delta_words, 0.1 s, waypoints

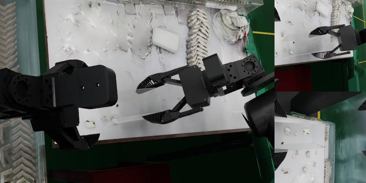R 309 623 188, -70 68 -22, -23 8 97, 55. L 178 551 149, 75 64 17, 14 9 -99, 94. Camera 697, 41 86 30, 90 -43 0

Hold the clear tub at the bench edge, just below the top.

R left 26 up 8 away 2 tipaway 4 cw 4 tipright 2 close 40 L left 1 up 1 near 1
